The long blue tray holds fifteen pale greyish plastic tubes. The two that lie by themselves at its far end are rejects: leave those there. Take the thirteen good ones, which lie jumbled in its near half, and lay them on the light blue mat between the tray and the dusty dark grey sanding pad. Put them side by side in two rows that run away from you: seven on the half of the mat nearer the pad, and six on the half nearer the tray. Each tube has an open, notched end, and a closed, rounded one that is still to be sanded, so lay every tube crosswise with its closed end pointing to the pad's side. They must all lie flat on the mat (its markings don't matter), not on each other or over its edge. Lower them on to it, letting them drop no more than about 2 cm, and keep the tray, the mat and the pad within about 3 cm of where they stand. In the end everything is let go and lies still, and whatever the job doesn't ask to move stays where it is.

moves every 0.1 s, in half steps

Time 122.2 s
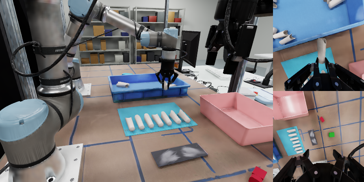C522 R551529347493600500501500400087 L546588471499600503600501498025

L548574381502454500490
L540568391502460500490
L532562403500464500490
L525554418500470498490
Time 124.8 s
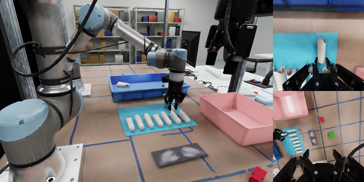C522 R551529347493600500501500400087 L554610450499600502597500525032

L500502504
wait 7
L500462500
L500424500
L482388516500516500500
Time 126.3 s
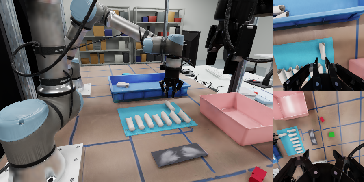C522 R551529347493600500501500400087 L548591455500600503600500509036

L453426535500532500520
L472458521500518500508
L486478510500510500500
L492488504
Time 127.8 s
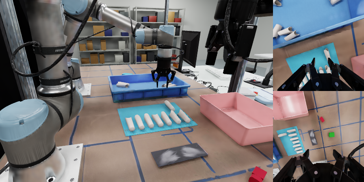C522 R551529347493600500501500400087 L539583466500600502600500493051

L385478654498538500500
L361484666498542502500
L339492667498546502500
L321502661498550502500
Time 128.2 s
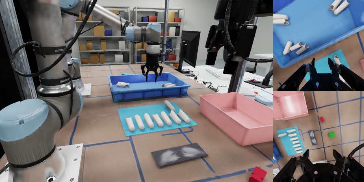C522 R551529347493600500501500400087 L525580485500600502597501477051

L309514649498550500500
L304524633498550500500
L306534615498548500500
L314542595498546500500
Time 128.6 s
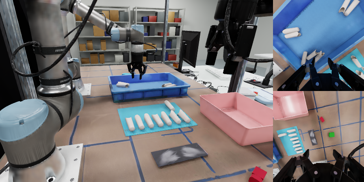C522 R551529347493600500501500400087 L499582504499600501589501455051

L329546575498542500500
L349546555498536498500
L377542540498530498500
L410532526498522498500
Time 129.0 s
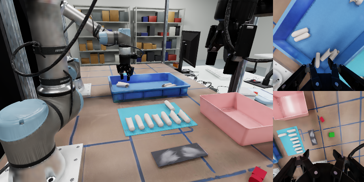C522 R551529347493600500501500400087 L481588512500600500581500441051

L442522515498514500500
L468512507500508500500
L484506504
L494502500
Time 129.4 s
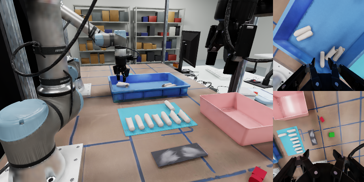C522 R551529347493600500501500400087 L475590514500600500578500438051

hold
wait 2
L500510500
L500522500
L500530500
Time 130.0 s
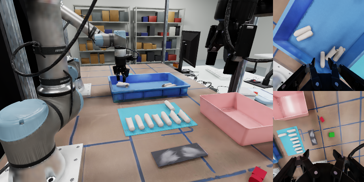C522 R551529347493600500501500400087 L475591514500600500578500438051

L500536500
L498538500
L498532500
L498530500
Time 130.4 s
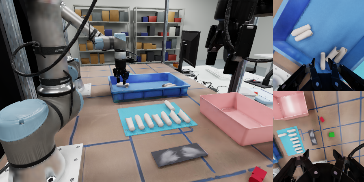C522 R551529347493600500501500400087 L475595514500600500578500438051

L500528500
L500526500
L500524500
L500522500
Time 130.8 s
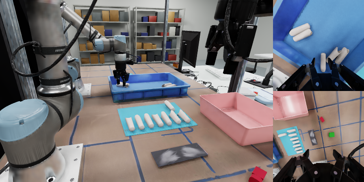C522 R551529347493600500501500400087 L475598514500600500578500438051

L500522500
L500520500
L500518500
L498516500
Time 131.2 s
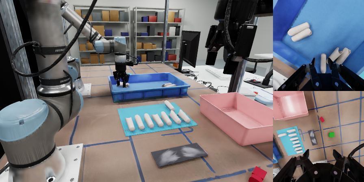C522 R551529347493600500501500400087 L475600514500600500578500438051

L498514500
L498514500
L500512500
L500512500
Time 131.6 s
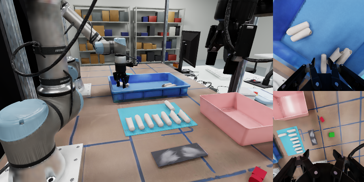C522 R551529347493600500501500400087 L475602514500600500578500438051

L500510500
L500510500
L500510500
L500510500
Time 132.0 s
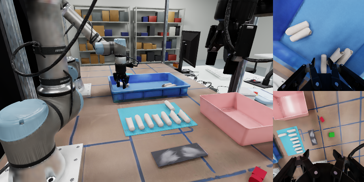C522 R551529347493600500501500400087 L475603514500600500578500438051

L500510500
L500510500
L500510500
L500510500
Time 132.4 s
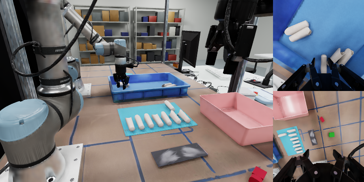C522 R551529347493600500501500400087 L475604514500600500578500438051

L500508500
L500506500
L498504500
hold
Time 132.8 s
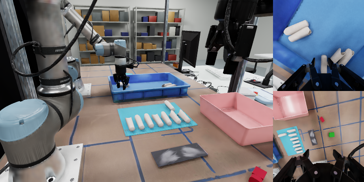C522 R551529347493600500501500400087 L475605514500600500578500438051

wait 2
L500504500
L500506500
L500508500
L500510500
L500510500
L500510500
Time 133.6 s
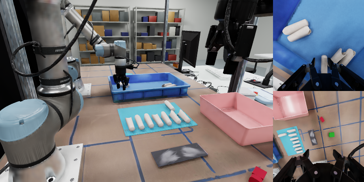C522 R551529347493600500501500400087 L475606514500600500578500438051

L500508500
L502508500
L502508500
L502508500
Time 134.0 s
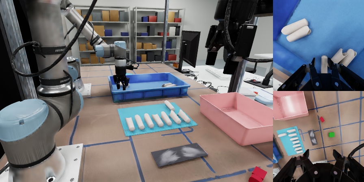C522 R551529347493600500501500400087 L475607514500600500578500438051

L500508500
L500508500
L500508500
L500508500
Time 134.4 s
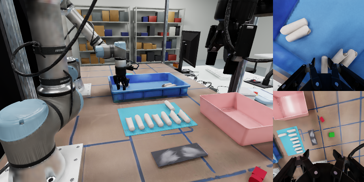C522 R551529347493600500501500400087 L475608514500600500578500438051

L500506500
L500504500
hold
hold
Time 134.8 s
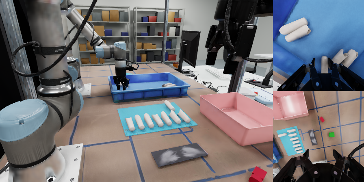C522 R551529347493600500501500400087 L475608514500600500578500438051

hold
L500512500
L500522500
L500522500500500500460
L500516500500500500460
L500510500500500500460
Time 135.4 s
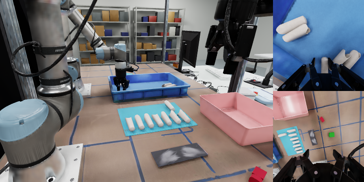C522 R551529347493600500501500400087 L475611514500600500578500438045

L500504500
L500502500500500500462
L500502500500500500473
L500500500500500500473
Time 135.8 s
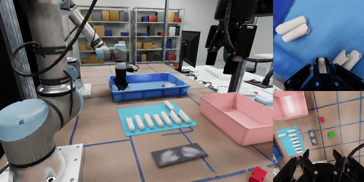C522 R551529347493600500501500400087 L475611514500600500578500438027

L500500500500500500473
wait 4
L504466500
L506430502
L508406502
L510392502
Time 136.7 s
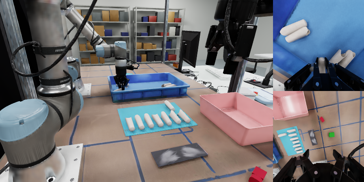C522 R551529347493600500501500400087 L475605514500600500578500438026

L510390502
L508390502
L524388484500516500490
L539386469500532500490
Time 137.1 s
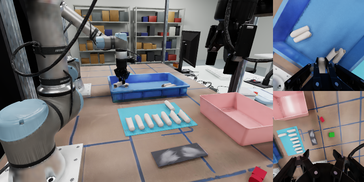C522 R551529347493600500501500400087 L477592514500600500577500436025

L553384453500548500490
L563382443500558500490
L549408453500546500490
L535436467500532500490
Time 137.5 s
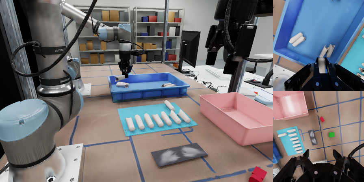C522 R551529347493600500501500400087 L483581509500600500564500423025

L518464480500518500490
L510482488500510500490
L504490494
L502494496
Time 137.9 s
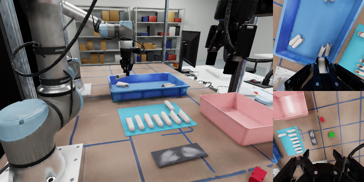C522 R551529347493600500501500400087 L485577506500600500558500419025

L502496498
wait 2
L504498498
L512496494500508500490
L524496488500518500490
L540494481500532500490
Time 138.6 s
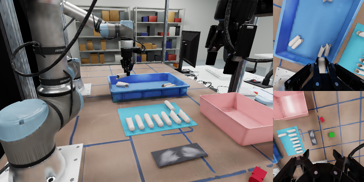C522 R551529347493600500501500400087 L486576506500600500555500417025

L556494473500546500490
L575496463500560500490
L589498452498572498490
L603504440498582498490
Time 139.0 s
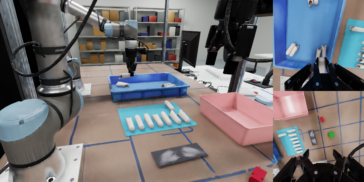C522 R551529347493600500501500400087 L494576502500600500535500406025

L613508428498590498490
L622516416500598500490
L626522406500604500490
L628530394500610500490
